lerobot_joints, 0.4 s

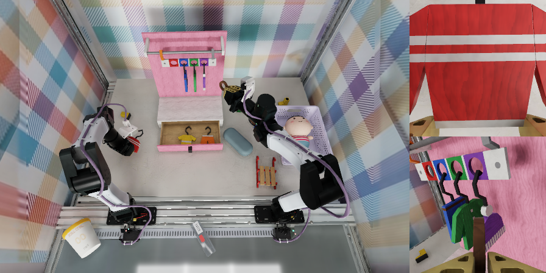R joints 21 83 52 34 -20 13, 410 -89 319, 76 65 4, 65 -73 -21, 6. L joints 15 93 65 -61 5 46, 276 362 80, 3 -9 -100, -52 -85 6, 51. Camera -161 1 954, 50 0 -87, -1 -100 -1
{"right_j1.pos": 21.3, "right_j2.pos": 82.9, "right_j3.pos": 52.1, "right_j4.pos": 33.8, "right_j5.pos": -20.5, "right_j6.pos": 13.2, "right_grip.pos": 7, "left_j1.pos": 14.9, "left_j2.pos": 93.2, "left_j3.pos": 64.6, "left_j4.pos": -60.6, "left_j5.pos": 5.3, "left_j6.pos": 46.4, "left_grip.pos": 55}

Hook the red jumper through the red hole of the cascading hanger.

{"right_j1.pos": 21.1, "right_j2.pos": 83.0, "right_j3.pos": 52.4, "right_j4.pos": 33.6, "right_j5.pos": -20.2, "right_j6.pos": 13.2, "right_grip.pos": 0, "left_j1.pos": 13.5, "left_j2.pos": 81.8, "left_j3.pos": 61.0, "left_j4.pos": -64.4, "left_j5.pos": 25.8, "left_j6.pos": 54.8, "left_grip.pos": 10}
